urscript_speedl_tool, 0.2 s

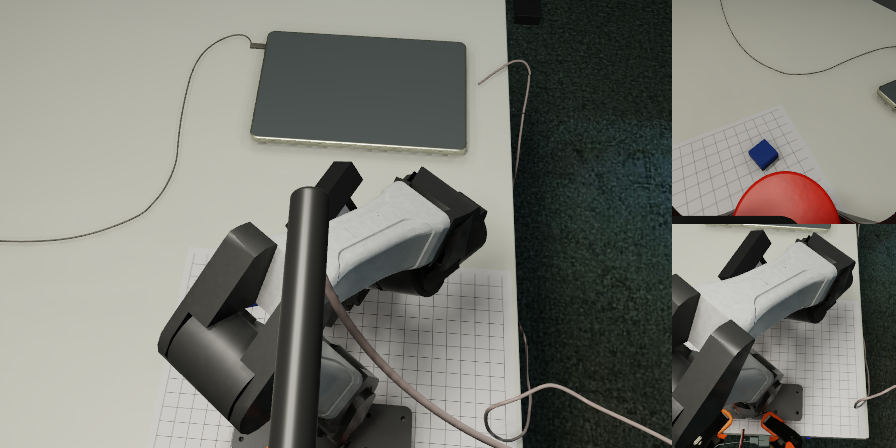R -25 840 476, -71 56 43, 52 -1 86, 63. Camera 926, 0 84 55, 100 0 0

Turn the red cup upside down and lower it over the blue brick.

speedl(in_tool([-0.002, 0.001, -0.002, -0.03, 0.01, -0.01]), a=5)
rq_move(176)
